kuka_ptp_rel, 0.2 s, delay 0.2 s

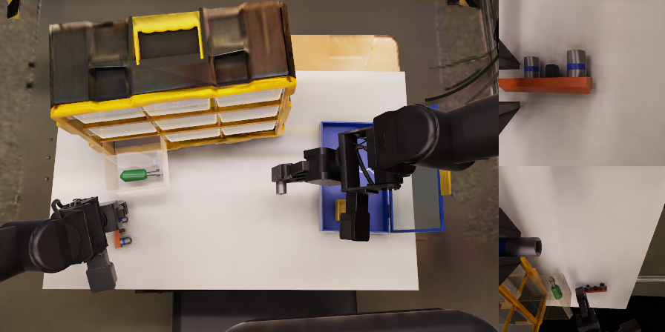R joints -94 -27 148 -107 23 1 -11, 297 -15 171, -1 71 -71, 0 71 71, 19. L joints -43 67 -107 -99 -73 2 -34, 250 349 21, 28 5 -96, -17 98 0, 33. Camera 164 49 975, 18 0 -98, -1 -100 0

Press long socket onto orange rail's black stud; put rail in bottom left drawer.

R: GRIP(0.0)
L: PTP_REL {A1 -0.01, A2 -0.01, A3 -0.02, A4 -0.02, A5 -0.03, A6 0.01, A7 -0.06}
L: GRIP(0.0)
